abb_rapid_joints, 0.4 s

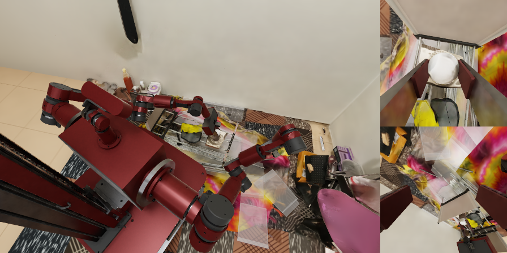R joints 148 -90 -61 -95 -29 137 75, 497 -451 377, 16 4 -99, -88 46 -13, 92. L joints -134 -116 155 -51 -33 65 5, 543 -140 239, 15 -44 -89, -94 -34 1, 40. Camera -117 -401 1295, 46 33 -82, 58 -82 0
T_ROB_R: MoveAbsJ [148.4,-90.2,-60.5,-94.8,-29.3,136.5,75.4], vmax, fine, tool0;
T_ROB_R: g_MoveTo 92.0;
T_ROB_L: MoveAbsJ [-134.3,-115.5,154.7,-51.3,-33.0,65.1,5.0], vmax, fine, tool0;
T_ROB_L: g_MoveTo 40.4;

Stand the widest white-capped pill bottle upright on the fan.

T_ROB_L: MoveAbsJ [-131.4,-118.0,148.7,-51.6,-26.4,67.7,8.2], vmax, fine, tool0;
T_ROB_L: g_MoveTo 69.8;
